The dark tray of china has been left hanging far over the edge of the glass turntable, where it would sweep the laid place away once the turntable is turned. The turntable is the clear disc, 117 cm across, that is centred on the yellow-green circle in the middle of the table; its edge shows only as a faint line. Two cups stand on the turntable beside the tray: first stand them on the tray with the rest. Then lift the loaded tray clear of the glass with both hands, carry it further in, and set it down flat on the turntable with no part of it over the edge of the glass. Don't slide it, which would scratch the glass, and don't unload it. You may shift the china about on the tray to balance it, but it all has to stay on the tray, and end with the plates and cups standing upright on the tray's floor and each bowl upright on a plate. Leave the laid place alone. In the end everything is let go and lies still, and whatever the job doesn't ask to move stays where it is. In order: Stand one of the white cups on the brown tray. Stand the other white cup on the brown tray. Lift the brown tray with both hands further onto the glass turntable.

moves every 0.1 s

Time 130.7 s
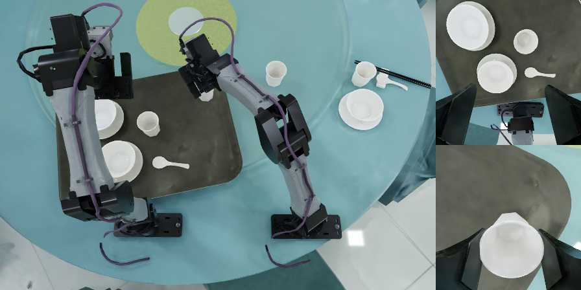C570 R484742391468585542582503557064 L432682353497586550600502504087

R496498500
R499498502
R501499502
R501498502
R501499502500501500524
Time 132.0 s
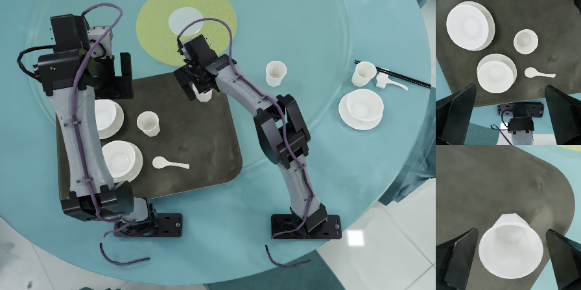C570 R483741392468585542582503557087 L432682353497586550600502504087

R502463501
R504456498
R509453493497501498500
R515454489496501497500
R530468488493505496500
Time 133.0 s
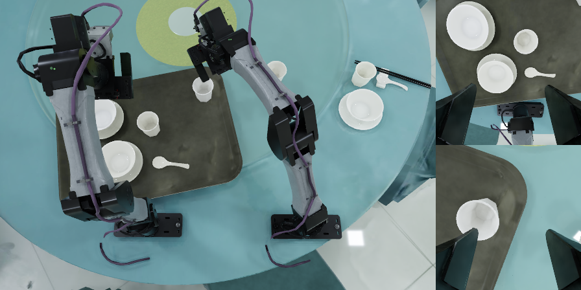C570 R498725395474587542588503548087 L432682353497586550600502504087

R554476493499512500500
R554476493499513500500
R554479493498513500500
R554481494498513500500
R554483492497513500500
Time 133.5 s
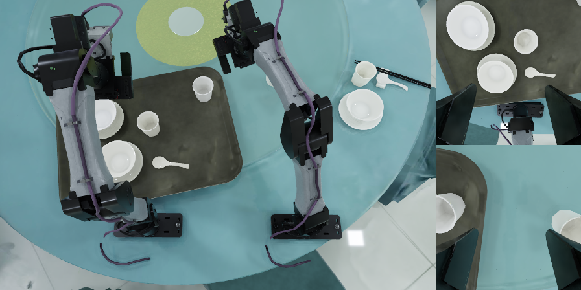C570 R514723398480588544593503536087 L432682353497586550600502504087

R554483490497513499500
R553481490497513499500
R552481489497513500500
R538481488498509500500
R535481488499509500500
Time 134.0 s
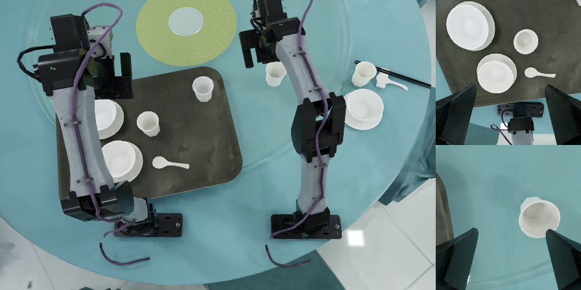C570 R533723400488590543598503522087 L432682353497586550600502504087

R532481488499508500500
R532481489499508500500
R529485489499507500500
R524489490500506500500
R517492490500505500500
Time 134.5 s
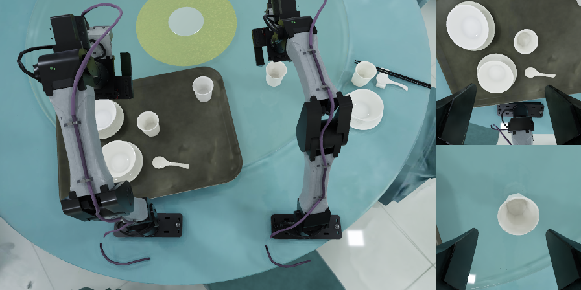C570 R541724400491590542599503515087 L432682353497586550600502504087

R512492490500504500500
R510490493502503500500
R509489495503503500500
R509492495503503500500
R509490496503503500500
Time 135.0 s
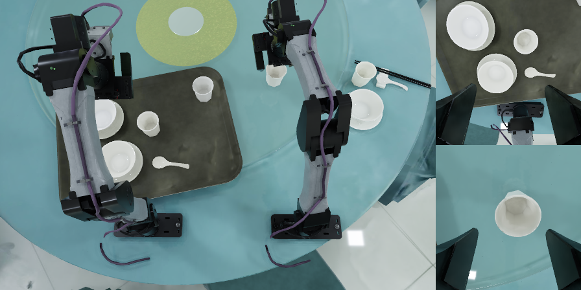C570 R542728399491591540599503515087 L432682353497586550600502504087

R509488497503503500500
R509485497504503500500
R509485496503503500500
R509485495503503500500
R509483495503503500500
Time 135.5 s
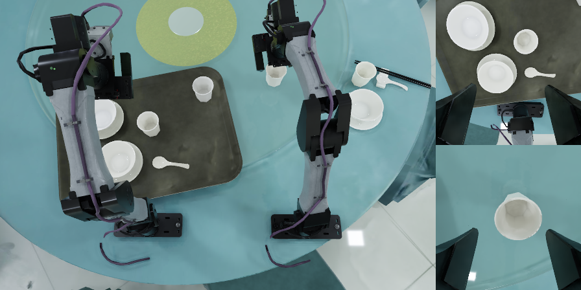C570 R542729400491591540599503515087 L432682353497586550600502504087

R509483495503503500500
R509483494502503500500
R509483494502503500500
R509483494502503500500
R509483494502503500500
R509483494502503500500
R508483494502503500500
R506486494
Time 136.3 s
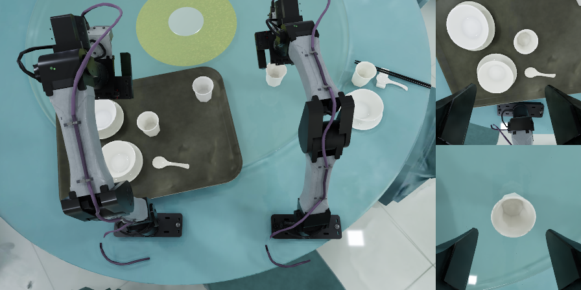C570 R543726400491590543599503514087 L432682353497586550600502504087

R503493494
R501501494
R501504494
R501504494
R501504494
R501504494
R501503494
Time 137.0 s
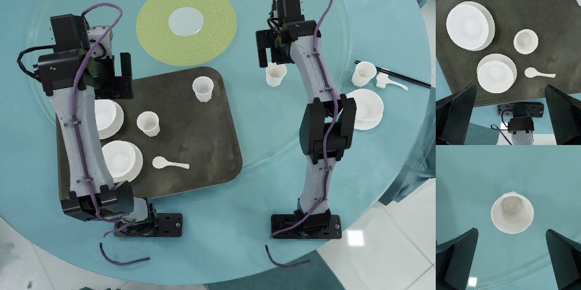C570 R544725399492590544599503514087 L432682353497586550600502504087

R500502496
R500501498
hold
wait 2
R500510501
R500520504
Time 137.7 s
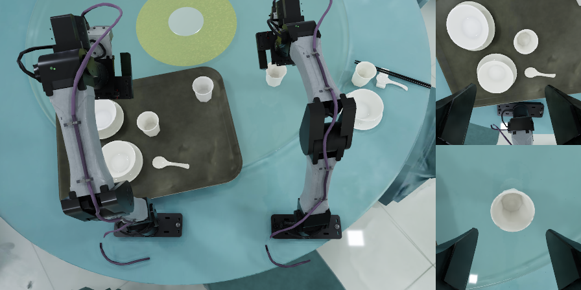C570 R544725398492590542599503513087 L432682353497586550600502504087

R499528507
R499528513
R498525517504500500500
R498524518504500500500
R498524517503500500500
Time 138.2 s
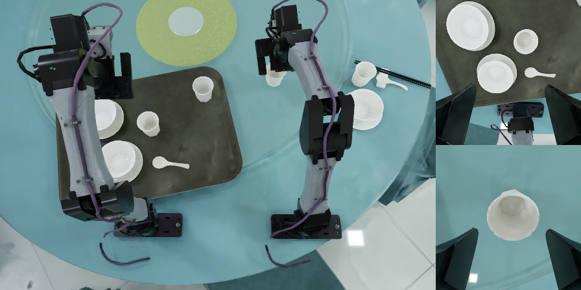C570 R544733398492591542599503513087 L432682353497586550600502504087

R499526515
R499526513
R499527512
R499528511
R499529510
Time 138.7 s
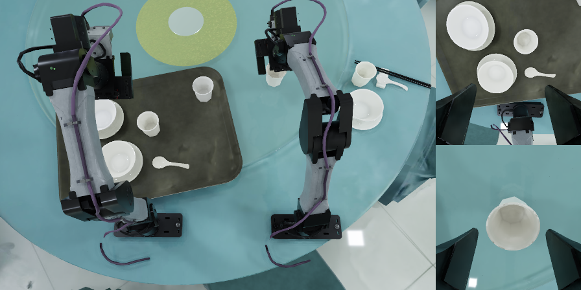C570 R543735400492590544599503513087 L432682353497586550600502504087

R499530510
R499528510
R499525509
R499522508
R500521507
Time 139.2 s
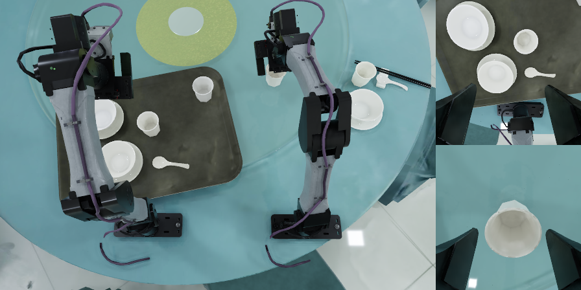C570 R543737401491590544599503513087 L432682353497586550600502504087

R499521506
R500521506499500499465
R500520506499500499465
R499519507499500499478
R499519507499500500488
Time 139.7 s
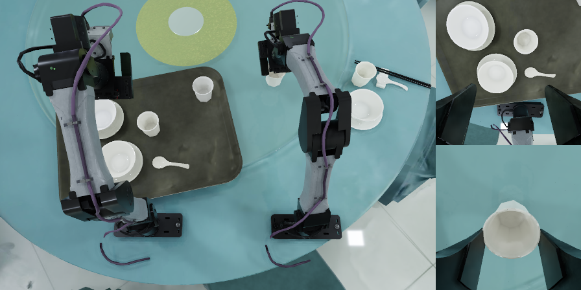C570 R544738401492590544599503513065 L432682353497586550600502504087

R499519507499500500488
R499519507499500500488
R499519507
R498519506
R499519506
R499518506
R499518506
R499518506
R499518506
R499518506
R499508506
R499498506
R498479505
R497461503
R487457491500496500490
R477462480499493500490
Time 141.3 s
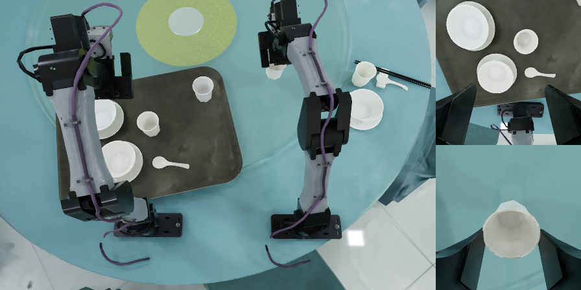C570 R543731404492589545599503513065 L432682353497586550600502504087

R470478467497490499490
R463478462499487500490
R462476462502486500490
R464475466504487500490
R465476470505486501490
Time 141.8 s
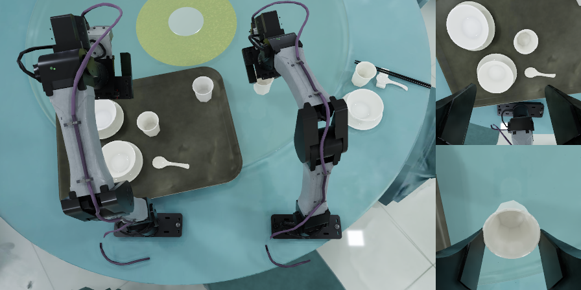C570 R532731391489592537597503524065 L432682353497586550600502504087

R464479472506486501490
R464480474506485501490
R463479475507485502490
R462478476507485502490
R462479475507485503490
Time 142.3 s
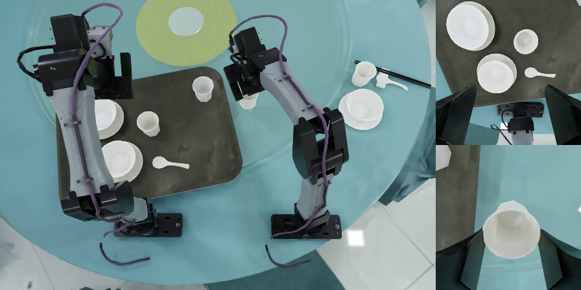C570 R519731377484593533592502539065 L432682353497586550600502504087

R462479475507485503490
R463480474507486503490
R463480474506486503490
R462480473506486503490
R463481474506486503490
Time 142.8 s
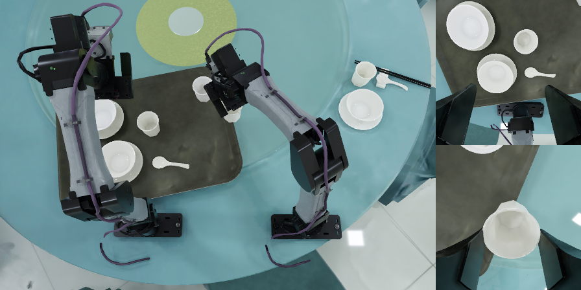C570 R506731366478593531584502554065 L432682353497586550600502504087

R464482473506487504490
R465483473506487504490
R465484473505487504490
R470493479505490504490
R476501485505493504490
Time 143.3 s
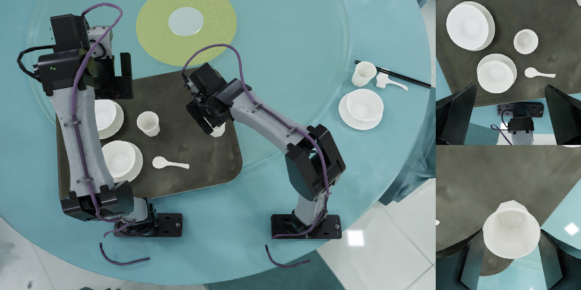C570 R494732356473592527575502566065 L432682353497586550600502504087

R485502491505496504490
R489500498505498505490
R490498502506499505490
R490500503506499505490
R490500504505499505490
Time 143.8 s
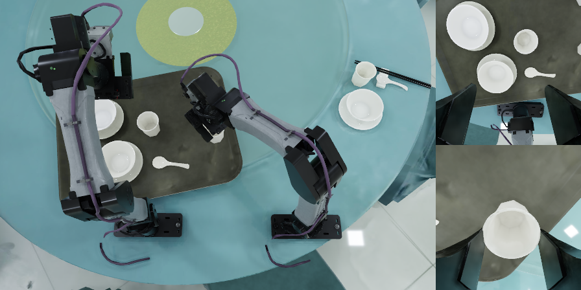C570 R493737353472592527573502568065 L432682353497586550600502504087

R489503504504499504490
R489506504504499504490
R489508504504499503490
R489511504503499503490
R489514505503499503490
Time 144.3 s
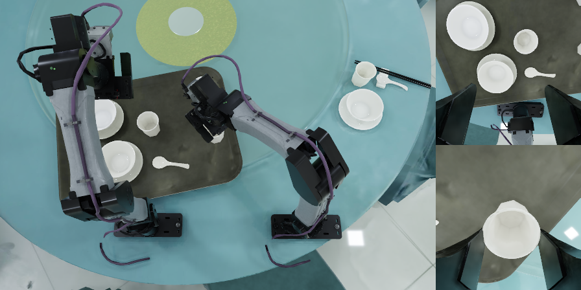C570 R493737353471592528573502568065 L432682353497586550600502504087

R488516505503499503490
R488516505502499502490
R488516505502499502490
R488516505502499502490
R488516505502499502490
R488516505
R488516505
R488516505
R488516505
R493510503
R497503501501499501490
R497503501501499501523
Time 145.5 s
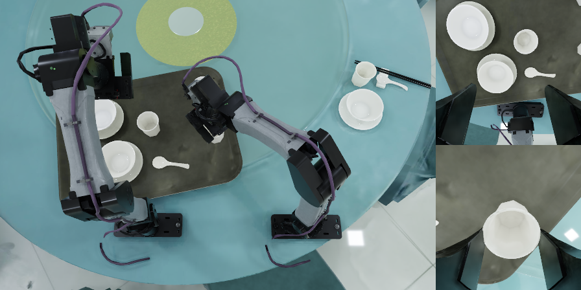C570 R493737353470591529573502568067 L432682353497586550600502504087

R497504501500499500523
R497503500500499500519
R497502500
R497501500
R497501500
R497501500
R498491501 L491505499501499497460
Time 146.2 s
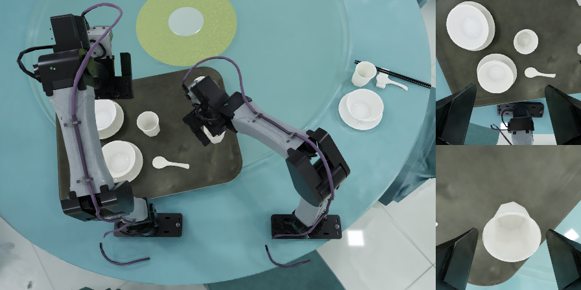C570 R493738353470591529573502568087 L432682353497587550600502504079

R498481501 L482511498502498495460
R498466501 L473517498504497492461
R499455499 L470516499508499490484
R505450498500499500500 L471513501511500489491
R511450495 L472512503513502489500
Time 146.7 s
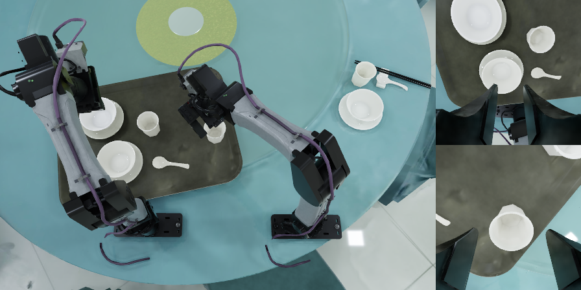C570 R491727356468590531573502568087 L418692349501587549598491515032

R513463493 L485505506512504492500
R515473494498502504500 L484506507512505492500
R517482496496506509500 L481507507512504492500
R520483501496510515500 L473514504511502489500
R519483504496512520500 L469519504511501488500
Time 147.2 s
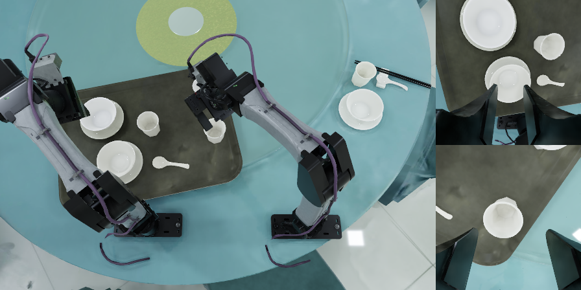C570 R497722357466589529578509562087 L407696347507582557596479518032

R516484508497513523500 L469522506510502487500
R511483511497513525500 L469523506510502487500
R509483512498513526500 L469521506511502488500
R508482513499513527500 L470520505511501488500
R508481513500513527500 L470520505511501487500
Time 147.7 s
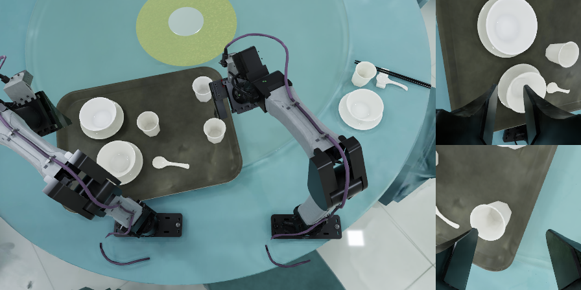C570 R505725361453583530585533542087 L391706345515576564591464521032

R507478515500513528500 L470520505511501487500
R506477516501513528500 L469519505512500487500
R506478516501513527500 L467514506513499489500
R504480513501513527500 L466511506513499489500
R503480513501513527500 L465511506513499489500
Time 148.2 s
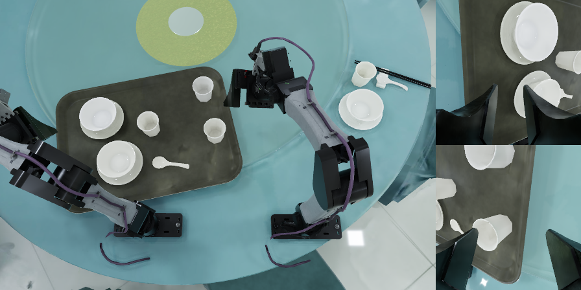C570 R511728367440571537580557519087 L376717344522568570584450522032

R501486512503511524460 L466514505512498488500
R500491513504508520460 L472515502511498485500
R495501510506504515461 L481520501507500484500
R491507509506501510485 L489522502505502483500
R491506507506499507491 L500515502503503485500
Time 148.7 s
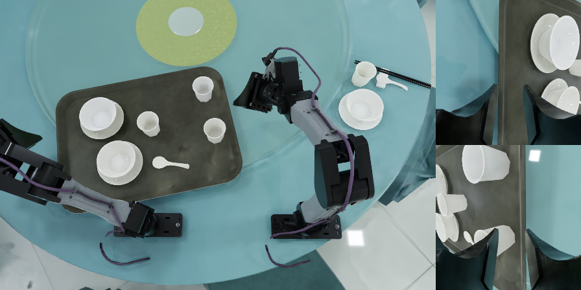C570 R512734369434561543571570510034 L361728343527561575578441520032

R491509506505499505500 L508513502501504486500
R492508504504498505500 L512510501500504488500
R492509503504498504500 L512510501499504488500
R492506502503498503500 L512510501499504488500
R492504501503498503500 L512509500499503489500
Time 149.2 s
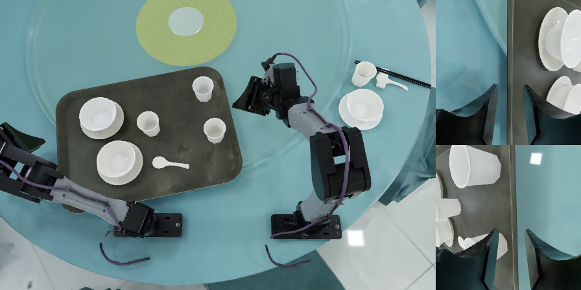C570 R511740370433560545570571510034 L361734343533560573575436518032

R492502501503498503500 L513507500499502491500
R492504500502498503500 L514506500500502492500
R492502499502498503500 L514505500500501492500
R492502499502498502500 L514507500500501492500
R492502499502498502500 L514510501499501492500
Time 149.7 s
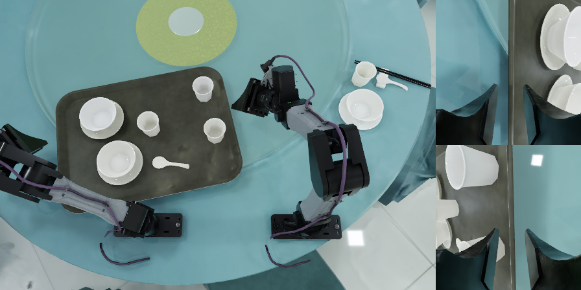C570 R510743371433558546569571511034 L362736343535559572574435518032

R493504499502498502500 L512511501500501493500
R494503499 L511510502500501494500
R495501499 L510508502500501494500
R494497499502498502500 L510506502500501494500
R495497499501498502500 L510505502500501494500
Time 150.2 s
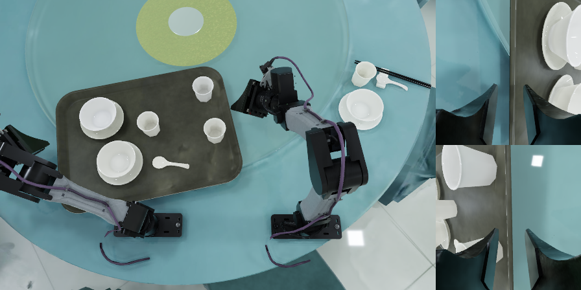C570 R510744371433558546569571511034 L362737343535559572573434518032

R495497498 L510505502500501494500
R495497498 L510505502500501494500
R495497498 L510505502500501494500
R495497498 L510505502500501493500
R495497498 L509505501500501494500
R495497498 L508503501500500494500
R495497498 L507499500501500495500
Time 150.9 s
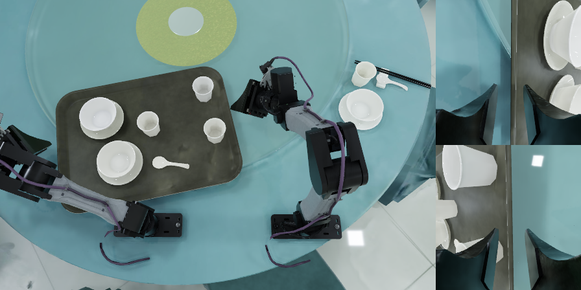C570 R510744371433558546569572511034 L363739343537559572573434517032

R495498498 L507498500501500495500
R496498499 L507498500501500495500
R498498500 L507498500500499495500
L507498500500499495500
L507498500500499495500
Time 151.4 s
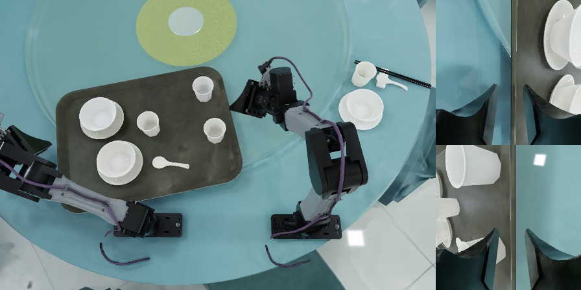C570 R509744370431557545568572512034 L363739343537559572573433517032

L506497501501499495500
L506497501501499496500
L506497501501499496500
L506497501501499496500
L504496501501499496500
L504496501501499496500
L504496501501499497500
L504496501501499497500
L504496501501499496500
L504495502501499497500
L504495502501499497500
R498504500 L506499501501499497500
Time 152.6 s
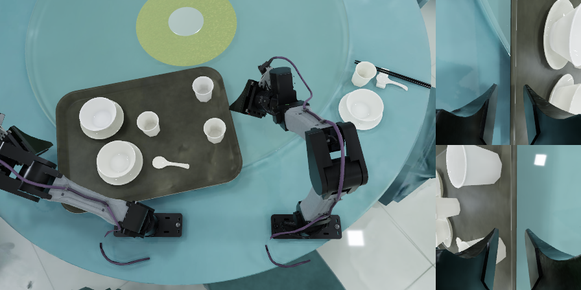C570 R509744370431557545568573513034 L364740343538559571572433517032

R496507499 L507504501501499496500
R494511498500499501500 L509507502501499497500
R494514496 L507507503
R493513496 L507505504
R492509497 L506500505503499500500
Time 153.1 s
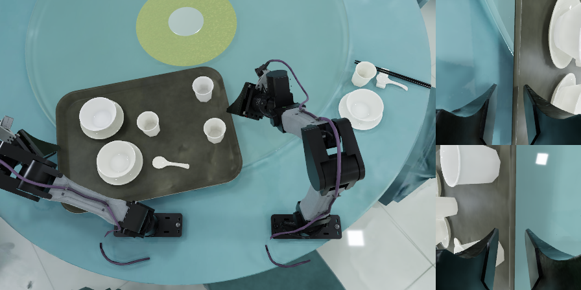C570 R506747369430556544567573514034 L368746342541558570569430518032

R494505498 L503495506503498501500
R496504499 L503491506503498501500
R496506499 L504488506503498502500
R497506499 L503485506503498502500
R497507498 L504483506503498502500
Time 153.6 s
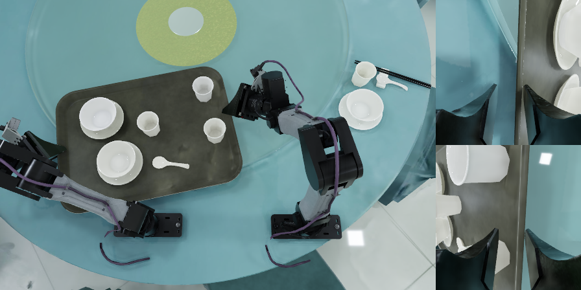C570 R503746369428554543565574515034 L370749342542558570568429518032

R497507499499502498500 L504482507504498503500
R499507499499503498500 L503482506503498502500
R501507500499503498500 L501482506503498502500
R502506500 L498482506503498502500
R502506500 L498482505503498502500
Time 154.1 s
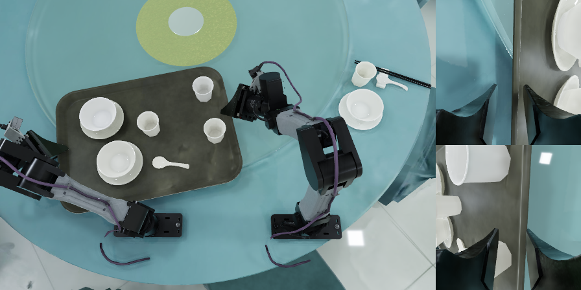C570 R502747369428555543565574515034 L372749343542558570569429517032

R502505500 L498481505503498502500
R502506500 L498481505503498502500
R502505500 L498481505503498502500
R502505500 L498482505503498502500
R502505500 L498481505503498502500
R502505500 L498484504503498502500
R502505500 L499487503503498501500
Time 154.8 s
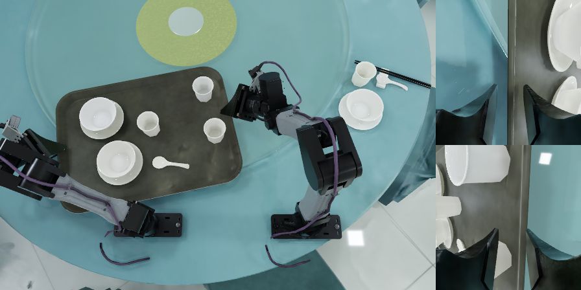C570 R501747369429555543566574514034 L371747344541558571569430517032

R503505500 L499489503
R503504500 L500489502
R502503500 L499489502
R502502500 L499489502
R502502500 L499489502
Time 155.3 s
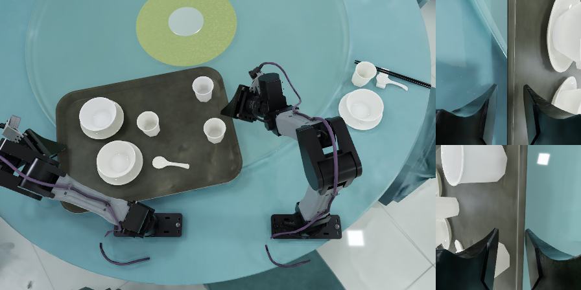C570 R502748369430556544566574514034 L371747344541557571569430517032

R501502500 L499489502
R501502500 L499489502
R501501500 L499489502
L499489502
L499490502
L499494501
hold
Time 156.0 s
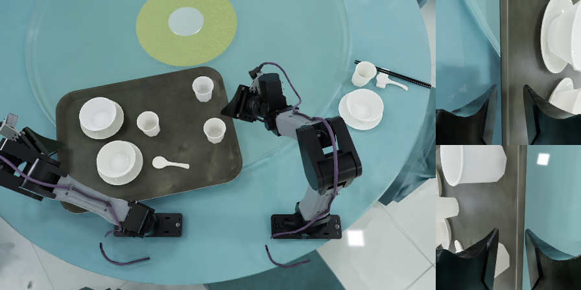C570 R502748369430556544567573513034 L371744344539556573570431516032

hold
hold
R501501500500500500467 L500501499499500499467
R501501500500500500467 L500501499499500500467
R499499500500499501482 L500501499499500500484
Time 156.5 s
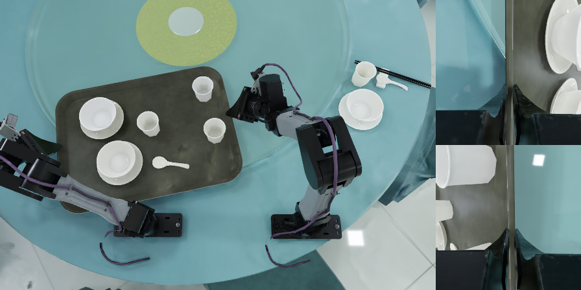C570 R504750369432558546569572511006 L370745344538558572571432517007

R494494498501497502495 L504498500500500497494
R494494498501497502495 L504498500500500497494
R495494498501497502495 L504497500500500497494
R495489501502497503495 L503492503502500498494
R495483504504497503495 L502486505504500498494
R495475508507497503495 L501478509506500498494
R496466512509497504495 L499469513509500499494
R496458513510497504495 L498460514509500499494
R496449515511497504495 L497451515510500499494
R497441516511497504495 L499445517510500499494
R499434518512497504494 L501443517510499499494
